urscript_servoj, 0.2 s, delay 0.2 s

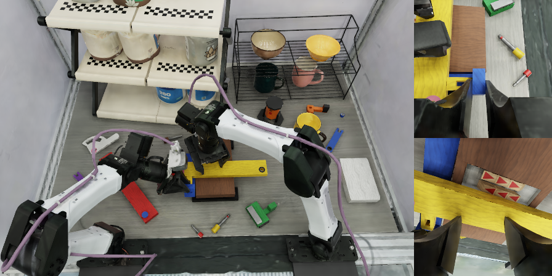R joints 52 118 102 -68 6 31, 236 12 102, 14 5 -99, 36 -93 0, 56. L joints -25 67 34 -20 55 41, 168 85 113, -5 -89 -45, -99 0 11, 16. Camera -193 21 953, 53 0 -85, -2 -100 -1
servoj([0.9126, 2.0526, 1.7873, -1.1919, 0.1038, 0.5477]) # right
rq_move(116) # right
servoj([-0.4408, 1.1662, 0.5880, -0.3568, 0.9678, 0.7222]) # left
rq_move(216) # left

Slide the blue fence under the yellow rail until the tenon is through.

servoj([0.9110, 2.0789, 1.7667, -1.1885, 0.1037, 0.5463]) # right
rq_move(117) # right
servoj([-0.4074, 1.2036, 0.5860, -0.3072, 0.9984, 0.7939]) # left
rq_move(255) # left
